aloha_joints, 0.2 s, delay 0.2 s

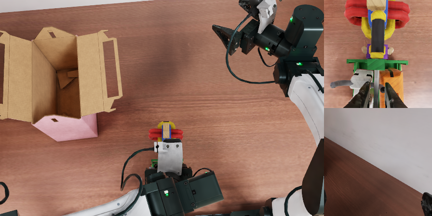R joints -6 96 64 17 -47 -10, 480 -167 283, 72 66 -19, 67 -74 -2, 96. L joints -76 81 60 -59 -29 -71, 143 9 159, 49 -3 -87, -5 -100 0, 13. Camera 38 20 909, 33 -1 -94, -7 -100 -1
[-1.328, 1.418, 1.049, -1.033, -0.502, -1.239, 0.13, -0.106, 1.672, 1.119, 0.290, -0.815, -0.174, 1.00]

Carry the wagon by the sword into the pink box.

[-1.327, 1.410, 1.046, -1.029, -0.506, -1.238, 0.00, -0.106, 1.672, 1.119, 0.290, -0.815, -0.174, 1.00]
